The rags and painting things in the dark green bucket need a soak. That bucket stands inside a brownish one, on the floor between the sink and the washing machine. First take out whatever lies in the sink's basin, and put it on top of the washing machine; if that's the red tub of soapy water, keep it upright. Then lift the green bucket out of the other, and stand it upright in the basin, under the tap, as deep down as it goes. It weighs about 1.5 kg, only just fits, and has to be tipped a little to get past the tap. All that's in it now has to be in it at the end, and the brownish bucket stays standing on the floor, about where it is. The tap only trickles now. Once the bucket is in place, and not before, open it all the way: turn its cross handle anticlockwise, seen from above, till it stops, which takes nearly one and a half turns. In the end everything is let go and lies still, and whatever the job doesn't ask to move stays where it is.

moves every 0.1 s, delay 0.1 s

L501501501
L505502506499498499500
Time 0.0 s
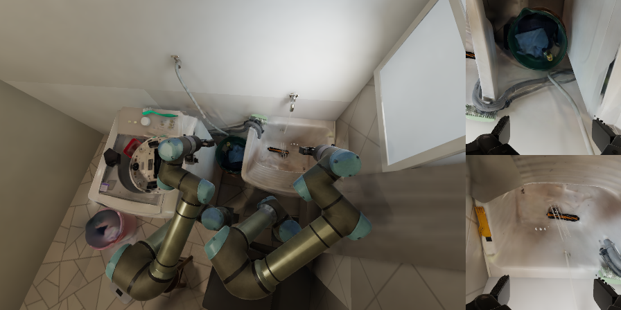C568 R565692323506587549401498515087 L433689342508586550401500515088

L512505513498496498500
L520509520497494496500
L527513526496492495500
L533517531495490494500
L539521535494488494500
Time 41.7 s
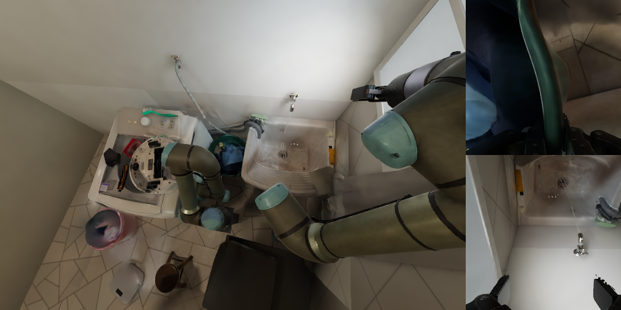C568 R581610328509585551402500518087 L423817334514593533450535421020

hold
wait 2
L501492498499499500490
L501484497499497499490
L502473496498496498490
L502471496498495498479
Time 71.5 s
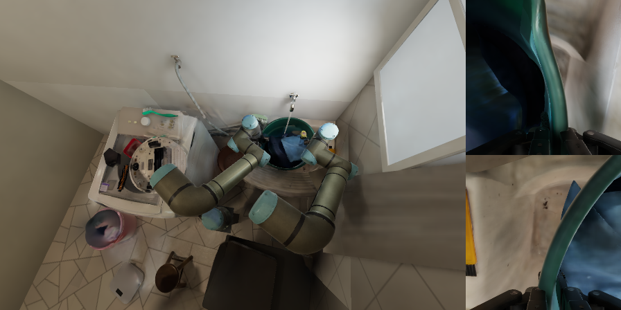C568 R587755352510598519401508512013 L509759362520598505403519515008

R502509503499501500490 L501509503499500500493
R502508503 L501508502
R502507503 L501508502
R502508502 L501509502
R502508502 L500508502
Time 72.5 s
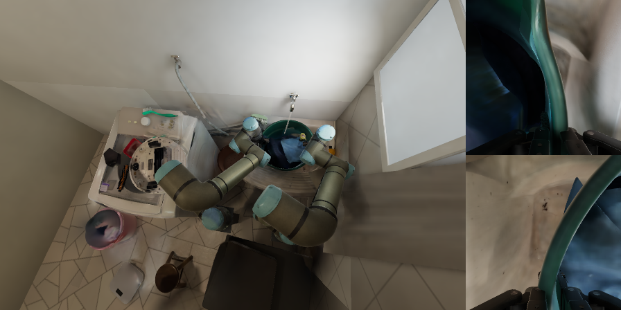C568 R587762352509598517401507513013 L509766363519598504403519515007

R500500500500500500490 L500500500
R500498498
R500498499
R501498500
hold
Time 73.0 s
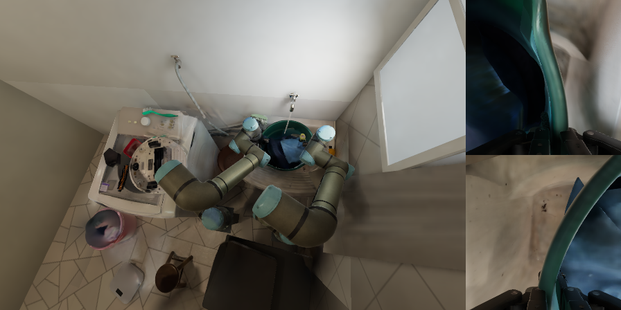C568 R587762352509598517401507513013 L509766363519598504403519515007

hold
R501500500 L501500501
R501501500 L501501500
R501502500 L501502500
R500503500 L500503500
R500504500 L500504499
R500504500 L500504499
R500504500 L500504499
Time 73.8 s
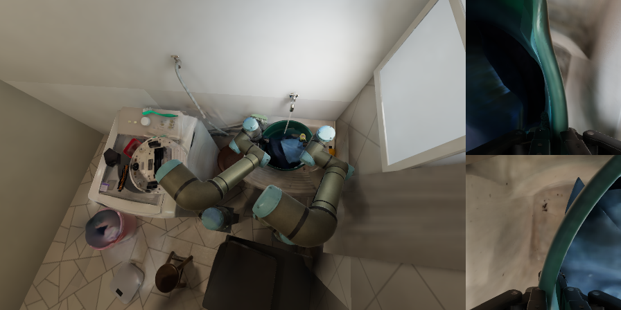C568 R587763352510598517401507513013 L509767363520598504403519515007

R501504500 L500504499
R501504500 L501504499
R501504500 L501504499
R500503500 L500502500
R500503501 L500503500
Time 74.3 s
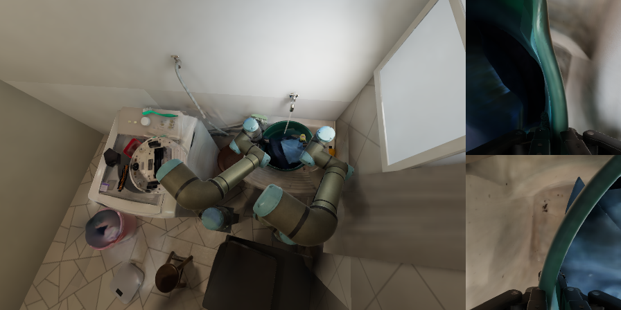C568 R587764352510598517401507513013 L509768363520598504403519515007

R500500500 L500500500
hold
hold
hold
hold
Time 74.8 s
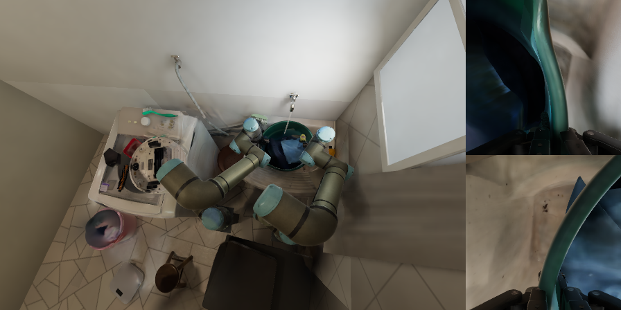C568 R588764352510598517401507513013 L509768363520598504403519515007

R500500500500500500527 L500500500500500500531
R500500500500500500527 L500500500500500500531
R500500500500500500527 L500500500500500500531
R500500500500500500517 L500500500500500500519
L500500500500500500507
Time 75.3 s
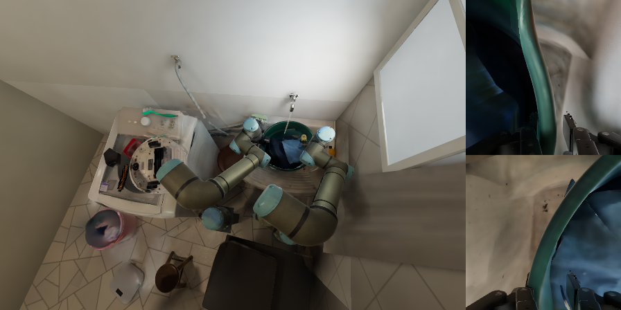C568 R588764352510598517401507513040 L509768363520598504403519515038

hold
hold
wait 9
R501490500500500499510 L499493499
R501479499500500498510 L499486499
R503459497499500497510 L498474498
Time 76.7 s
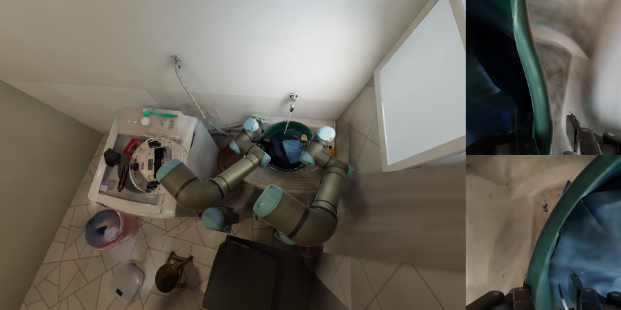C568 R588761352511598517401508513050 L509766363520598504403519515038

R503449496499500496500 L498469498
R499440490501500497500 L497458498
R493441484503500499500 L497453499
R487441477505500501500 L505451506503506502517
R485443476505501501500 L512455512505511504517
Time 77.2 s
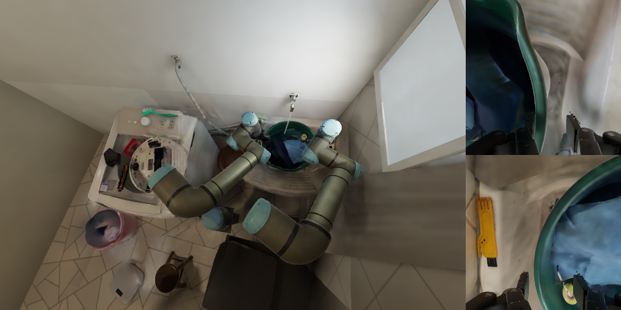C568 R586736346513597520401511513050 L509748363519598504403519516038

R484444474505501501500 L520461518507515505516
R484443474505501502500 L521465520507516506500
R484443474506500502500 L522467521507517506500
R484443474506500502500 L523467521507517506500
R487442477506500501500 L522467521507516506500
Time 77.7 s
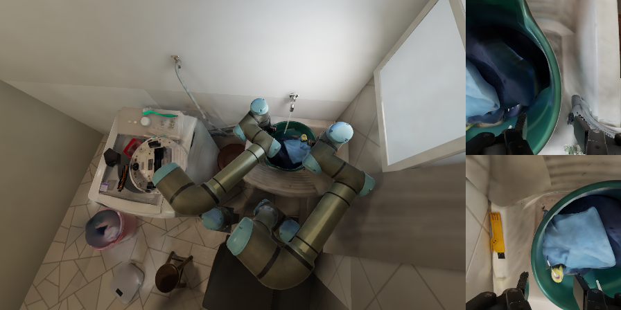C568 R579711335511595528401507515050 L518731372513599511409507542054

R489440479505501501500 L523467521508516506500
R492438484505501501500 L522466521508517506500
R494438486505501501500 L523467521508517506500
R498437491505500501500 L523467521507517506500
R500437493505500501500 L523467521507516506500
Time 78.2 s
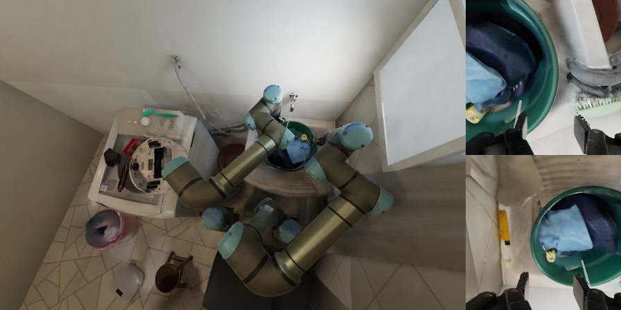C568 R575683327510593536401504517050 L528715381508597521423493564054

R503436497505500501500 L523467521507516506500
R505437499505501501500 L523467521508516506500
R505454501503501500500 L517478515505511504500
R503472501 L511488509503506503500
R501486501501500500500 L506496504500502501500
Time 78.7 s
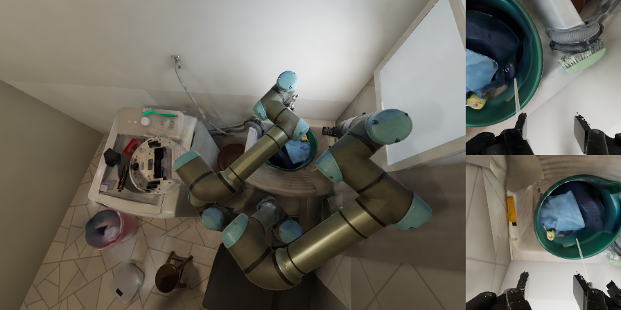C568 R577659327510591541402503518050 L537703389506596528438482576054

R502484500 L506495504501503501500
R502484500 L505495504
R502484500501500500500 L505495505501502501500
R502485501 L506495505501502501500
R502486501 L506496504
